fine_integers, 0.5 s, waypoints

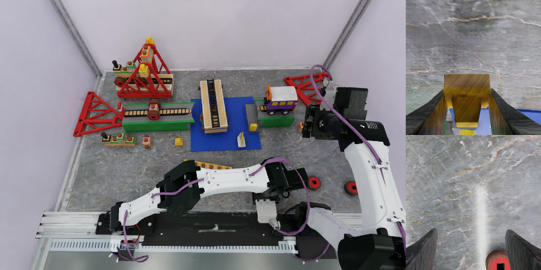R 268 -333 203, 65 -4 -76, -8 -100 -1, 55. L 149 -177 44, 18 -6 -98, -3 100 -7, 31. Camera -110 4 850, 49 3 -87, 1 -100 -3
26849,-33285,20257,29303,-1173,10764,5468,14851,-17721,4418,-478,29634,-1002,3088

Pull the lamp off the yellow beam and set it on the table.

26815,-33281,20236,29309,-1174,10750,5481,13980,-16660,3123,19,29675,-141,1700
